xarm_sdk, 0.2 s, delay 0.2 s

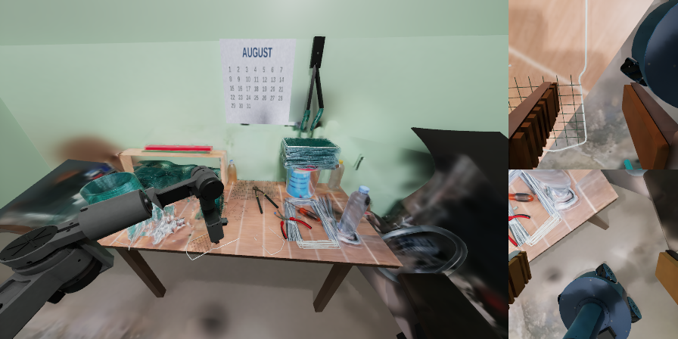R 277 -493 423, 40 0 -92, -58 -78 -25, 68. L 492 155 87, 0 0 -100, -88 -48 0, 33. Base. Camera 140 0 604, 86 0 -51, 0 -100 0
right.set_servo_cartesian([277.1, -492.6, 423.2, -164.6, -18.2, -41.4])
right.set_gripper_position(850)
left.set_servo_cartesian([492.0, 155.0, 87.0, 179.8, 0.0, -61.6])
left.set_gripper_position(407)
base.move(0.0, 0.0, 0.0)

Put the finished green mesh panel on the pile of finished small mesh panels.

right.set_servo_cartesian([277.4, -492.5, 423.1, -164.5, -18.3, -41.5])
left.set_servo_cartesian([497.1, 148.0, 62.1, 179.7, 0.1, -61.4])
left.set_gripper_position(396)
base.move(-0.3, 0.3, 0.0)
